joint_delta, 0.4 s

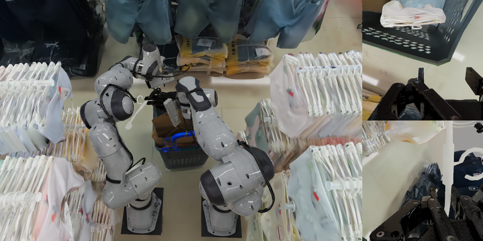R joints -1 -21 28 -146 100 126 -18, 409 174 949, 18 91 -38, 31 31 90, 24. L joints 34 39 -43 -100 30 129 -49, 666 162 707, 2 -4 -100, -45 89 -5, 63. Camera -260 -13 1983, 48 2 -88, 3 -100 -1

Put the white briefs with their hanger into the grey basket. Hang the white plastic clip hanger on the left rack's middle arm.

R528528525500567491429476 L510458494506452452537500
